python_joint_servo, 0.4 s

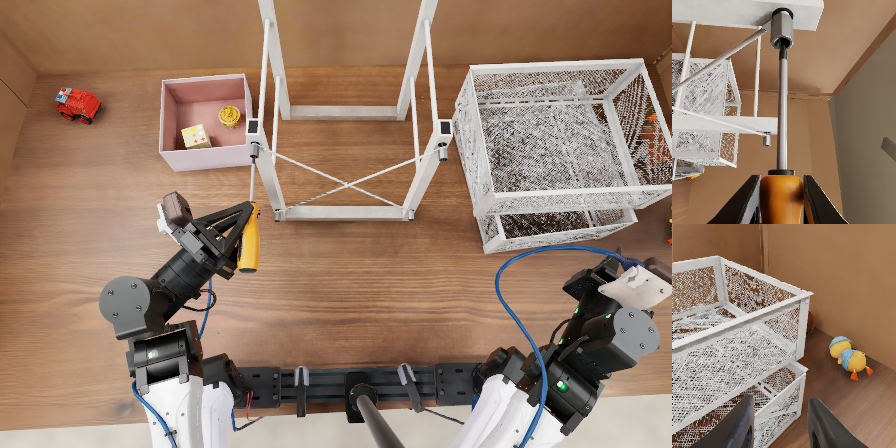R joints -44 14 24 -20 -4 -1, 175 -405 256, 75 -64 -18, -65 -76 0, 27. L joints 15 32 26 16 59 -102, 236 165 335, 71 -70 9, -1 12 99, 21. Camera 19 47 893, 33 -1 -94, -2 -100 0
right.servo_j([-0.763, 0.252, 0.421, -0.345, -0.067, -0.018])
right.gripper.move(0.027)
left.servo_j([0.256, 0.565, 0.450, 0.272, 1.037, -1.777])
left.gripper.move(0.021)

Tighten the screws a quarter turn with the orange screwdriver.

right.gripper.move(0.028)
left.servo_j([0.256, 0.565, 0.443, 0.274, 1.037, -1.777])
left.gripper.move(0.000)
